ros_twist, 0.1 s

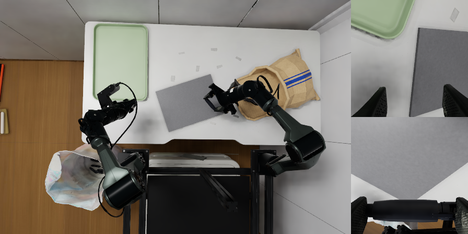R 263 -27 133, -15 50 -85, -67 -69 -29, 71. L 238 325 176, 32 -42 -85, 40 -75 52, 44. Camera 160 190 1116, 4 -6 -100, 2 -100 6

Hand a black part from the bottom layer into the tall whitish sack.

right_twist: {linear: {x: -0.007, y: 0.103, z: 0.021}, angular: {x: 0.26, y: 0.21, z: -0.19}}
right_gripper: {position: 0.030}
left_twist: {linear: {x: 0.016, y: -0.144, z: 0.028}, angular: {x: -0.15, y: -0.22, z: -0.23}}
left_gripper: {position: 0.044}
